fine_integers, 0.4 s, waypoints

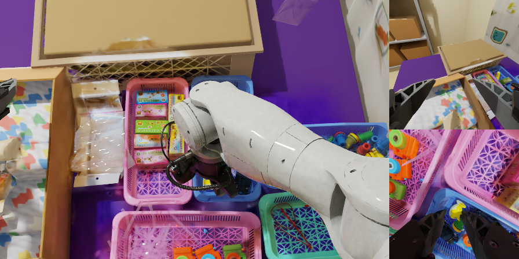R 394 -64 27, -11 -7 -99, 84 52 -13, 34. L 462 309 288, 78 -21 -59, -24 -97 2, 79. Camera 95 -35 948, 41 2 -91, 5 -100 0
39370,-6426,2699,-14896,-26828,1767,3395,46238,30947,28763,26694,-3151,13612,7880

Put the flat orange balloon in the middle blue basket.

40216,-7141,8005,-14268,-27234,1747,2086,46237,30947,28763,26694,-3151,13612,7880
